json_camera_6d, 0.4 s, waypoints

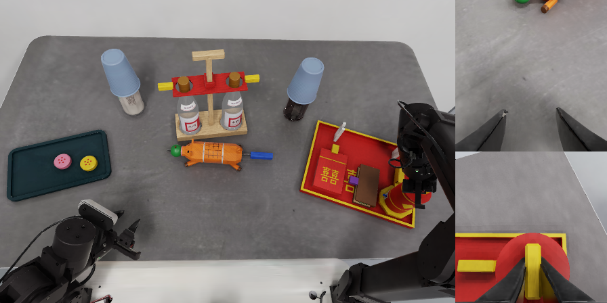R 452 86 675, 51 55 66, -33 83 -44, 12. L -234 162 678, 32 -26 91, 88 43 -19, 43. Camera 747, 3 -46 -89
{"right": {"position": [0.452, 0.086, 0.675], "rotation": [0.794, -0.010, -0.608, -0.329, 0.833, -0.444], "gripper": 0.012}, "left": {"position": [-0.234, 0.162, 0.678], "rotation": [0.341, -0.864, -0.370, 0.882, 0.430, -0.190], "gripper": 0.043}}

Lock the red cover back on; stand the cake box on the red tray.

{"right": {"position": [0.450, 0.087, 0.680], "rotation": [0.803, -0.011, -0.596, -0.324, 0.831, -0.452], "gripper": 0.042}, "left": {"position": [-0.234, 0.161, 0.678], "rotation": [0.336, -0.864, -0.375, 0.883, 0.427, -0.194], "gripper": 0.044}}
